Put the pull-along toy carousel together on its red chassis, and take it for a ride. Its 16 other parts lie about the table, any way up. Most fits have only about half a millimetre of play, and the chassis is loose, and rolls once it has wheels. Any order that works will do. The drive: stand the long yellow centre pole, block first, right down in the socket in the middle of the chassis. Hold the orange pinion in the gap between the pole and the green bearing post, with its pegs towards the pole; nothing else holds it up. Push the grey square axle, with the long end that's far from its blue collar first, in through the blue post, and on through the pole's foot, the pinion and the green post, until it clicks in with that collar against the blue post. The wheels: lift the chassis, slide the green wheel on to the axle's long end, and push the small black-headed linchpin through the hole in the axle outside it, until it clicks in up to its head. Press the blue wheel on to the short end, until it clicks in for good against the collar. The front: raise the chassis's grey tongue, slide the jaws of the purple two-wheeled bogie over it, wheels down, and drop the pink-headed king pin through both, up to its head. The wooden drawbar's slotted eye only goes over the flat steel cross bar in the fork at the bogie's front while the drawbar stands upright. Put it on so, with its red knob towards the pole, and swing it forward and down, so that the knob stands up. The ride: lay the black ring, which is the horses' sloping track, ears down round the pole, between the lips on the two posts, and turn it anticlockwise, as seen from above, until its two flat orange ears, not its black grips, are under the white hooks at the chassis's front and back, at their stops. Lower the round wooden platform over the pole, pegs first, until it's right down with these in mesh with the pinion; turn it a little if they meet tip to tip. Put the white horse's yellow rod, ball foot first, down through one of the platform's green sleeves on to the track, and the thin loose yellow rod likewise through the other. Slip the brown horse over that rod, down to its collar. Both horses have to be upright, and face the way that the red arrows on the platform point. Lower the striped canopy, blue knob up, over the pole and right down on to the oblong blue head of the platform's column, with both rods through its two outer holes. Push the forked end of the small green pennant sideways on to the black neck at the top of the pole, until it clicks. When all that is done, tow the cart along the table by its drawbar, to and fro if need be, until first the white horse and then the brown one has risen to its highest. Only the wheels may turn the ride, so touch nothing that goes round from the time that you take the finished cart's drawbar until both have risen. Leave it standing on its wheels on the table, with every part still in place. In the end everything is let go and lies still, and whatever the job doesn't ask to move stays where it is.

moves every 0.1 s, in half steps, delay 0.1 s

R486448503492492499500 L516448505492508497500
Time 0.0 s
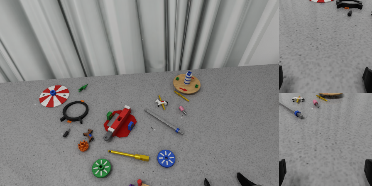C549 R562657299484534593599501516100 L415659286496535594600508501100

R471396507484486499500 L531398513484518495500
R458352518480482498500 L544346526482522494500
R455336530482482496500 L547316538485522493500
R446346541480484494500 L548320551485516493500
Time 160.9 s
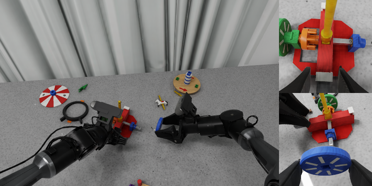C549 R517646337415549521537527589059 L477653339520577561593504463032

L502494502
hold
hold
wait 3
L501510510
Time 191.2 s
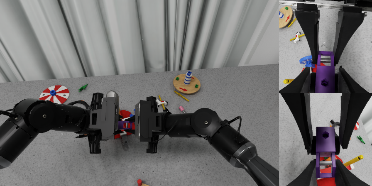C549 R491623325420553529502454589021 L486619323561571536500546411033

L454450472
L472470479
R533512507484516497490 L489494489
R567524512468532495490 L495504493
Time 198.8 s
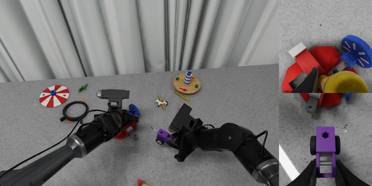C549 R525645325448578535555500584022 L482653355500576565600498503015

L484492499494456497490
L484500497500476502490
L484500497502488504490
L484498497501492506490
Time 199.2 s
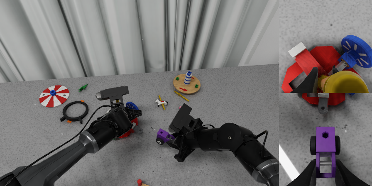C549 R525645325448578535555500584022 L482653355492578562598495520015

L484498497501494506490
L486498497501494508490
L486498497499496508490
L486498495499496508490
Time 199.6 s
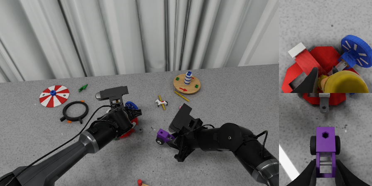C549 R525645325448578535555500584022 L482653355491578562598495520015

L486498497499496506490
L486498497499496506490
L488498497500496504490
L490498497
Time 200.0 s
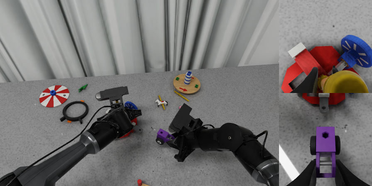C549 R525645325448578535555500584022 L481653355489577563598496521015

L494498497
L496498498
hold
hold
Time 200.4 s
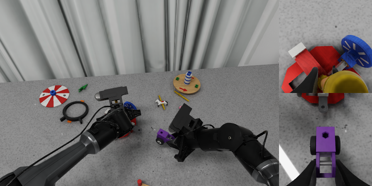C549 R525645325448578535555500584022 L481653355488577563597497522015

hold
R481518512
R468532521500500502490
R468532523
R468534521
R470532519
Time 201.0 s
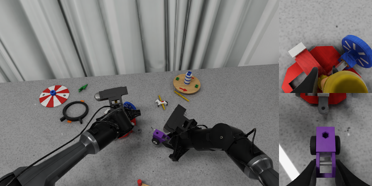C549 R521649327448578534555500584022 L480653355488577562597497522015

R470530517
R479520512
R483516510
R485516511
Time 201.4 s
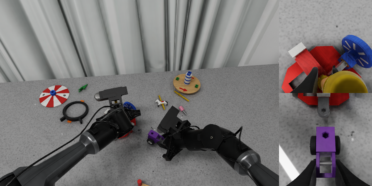C549 R518653329448578534555501583022 L480653355488577562597497522015

R483516508502500502490
R483516508
R487510505
R487510505
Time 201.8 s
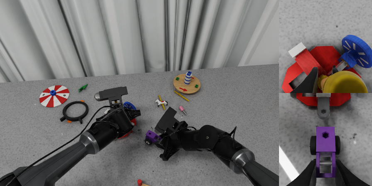C549 R516656330447578534556501583022 L480653355488577562597497522015

R487512505
R487512505
R492508503
R494504503
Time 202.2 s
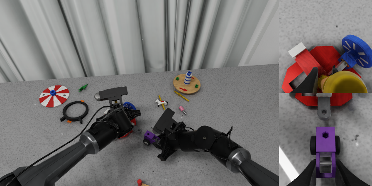C549 R515658330447578534556502583022 L480653355488577562597497522015

R496502502
R496502502
R496500502
R496500502
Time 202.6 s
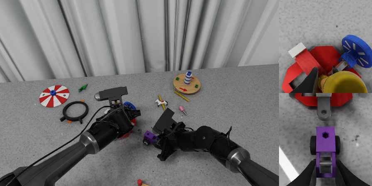C549 R514658331447577534556501583022 L480653355488577562597497522015

R496500500
hold
hold
hold
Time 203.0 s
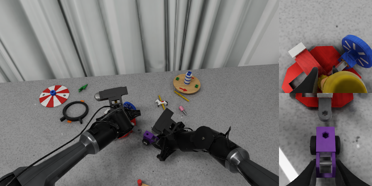C549 R514658331447577534555501583022 L480653355488577562597497522015

hold
R494502503
R489502505
R485500509
R487496509
R491496507
R496496504
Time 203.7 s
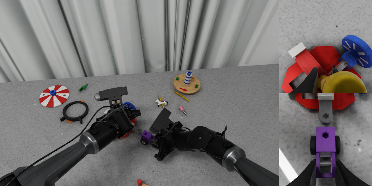C549 R512659331447577535555500583022 L480653355488577562597497522015

R498496504
R500496504
R500496502
hold
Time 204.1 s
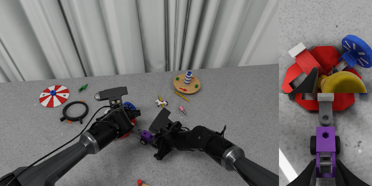C549 R512659332447577535555500583022 L480653355488577562597497522015

hold
hold
hold
hold
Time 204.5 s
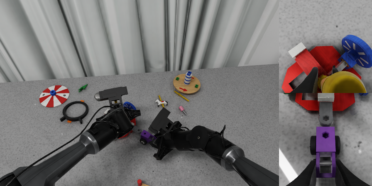C549 R512658332447577535555500583022 L480653355488577562597497522015

hold
R494498503
R489498507502502502490
R491500507
R491500509
R489498513
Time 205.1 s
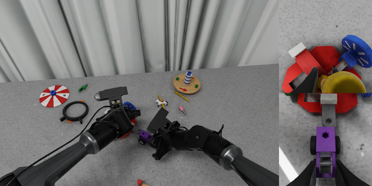C549 R510659332447578534555501584022 L480653355488577562597497522015

R491498513
R491498515
R489500515
R491500513
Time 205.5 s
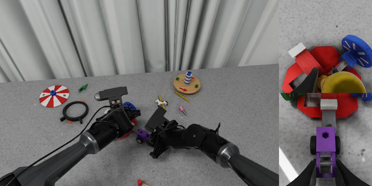C549 R508658333446577534555502584022 L480653355488577562597497522015

R491498513
R491498515
R493500513
R495500510
